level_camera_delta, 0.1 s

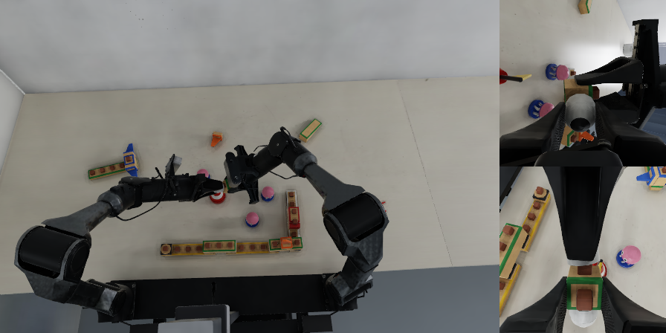R -47 860 318, -61 78 -14, -26 -3 97, 31. L -90 847 305, 86 46 22, 46 -89 5, 30. Camera 1013, 1 92 40, 100 -1 0

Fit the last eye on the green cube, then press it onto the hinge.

R500500500500500500469 L501500501499500501470
